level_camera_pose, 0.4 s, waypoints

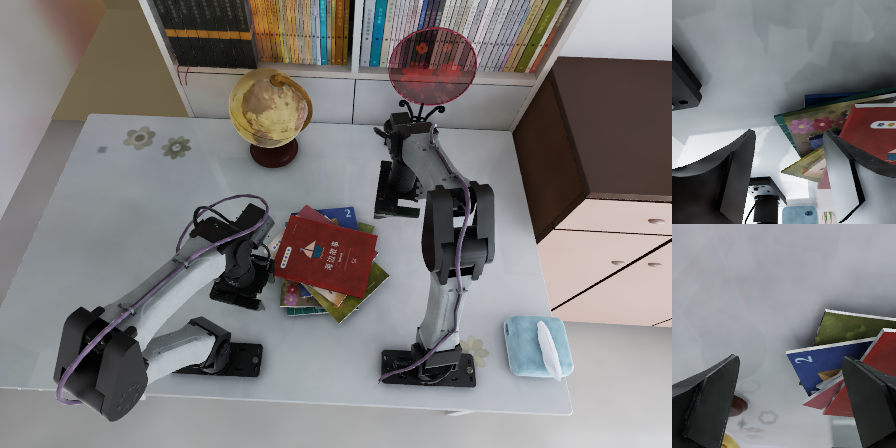R 123 830 520, 2 100 4, -17 4 -98, 87. L -147 836 281, -1 100 0, 25 0 97, 58. Camera 917, 1 88 48, 100 -1 0
R531708380502600504483504402087 L463709320499600500525500597058

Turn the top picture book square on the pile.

R529709378500600499478499402087 L464709319500600499520501598057
